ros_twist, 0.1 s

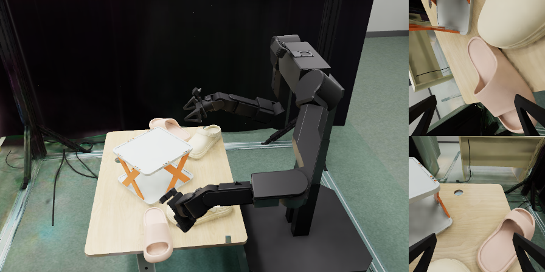R 443 -236 185, 93 -1 -37, 0 -100 2, 99. L 537 359 137, 50 -53 -68, -54 42 -73, 99. Camera 513 1324 1122, -8 -82 -56, -99 10 0

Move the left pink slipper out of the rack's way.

right_twist: {linear: {x: 0.000, y: 0.000, z: 0.000}, angular: {x: 0.00, y: 0.00, z: 0.00}}
right_gripper: {position: 0.099}
left_twist: {linear: {x: 0.058, y: 0.092, z: -0.030}, angular: {x: 0.81, y: -0.12, z: -0.85}}
left_gripper: {position: 0.099}
